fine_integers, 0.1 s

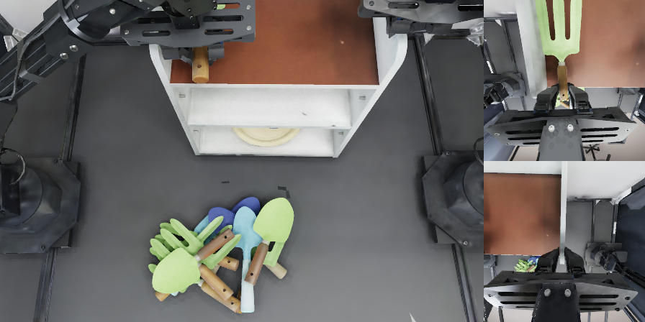R 142 -191 399, 34 -1 -94, -4 -100 0, 11. L 129 66 365, 21 0 -98, 1 -100 0, 20. Camera -160 3 791, 31 2 -95, -1 -100 -2
14248,-19114,39861,30897,-554,5471,1111,12930,6644,36511,31239,160,3292,1986

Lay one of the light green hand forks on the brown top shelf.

14250,-19111,39862,30881,-562,5446,0,14053,6827,35300,31459,265,3185,0
